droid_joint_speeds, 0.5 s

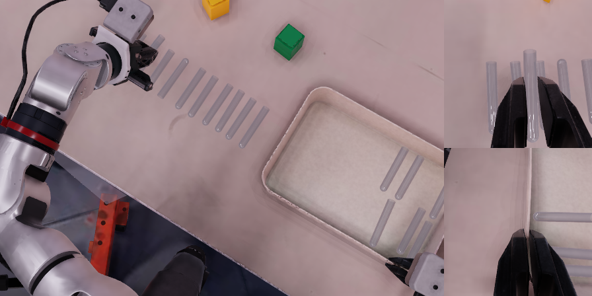R joints -25 -64 24 -2 25 0 70, 246 -128 43, 5 76 -65, 99 4 13, 4. L joints -31 70 -12 20 -60 53 -20, 349 322 42, 63 -15 -76, -9 -99 11, 12. Camera 70 41 922, 22 13 -97, 49 -87 0

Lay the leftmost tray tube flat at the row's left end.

[0.00, 0.00, 0.00, 0.00, 0.00, 0.00, 0.00, 1.00, -0.22, -0.02, -0.21, 0.42, 0.25, -0.17, -0.35, 1.00]
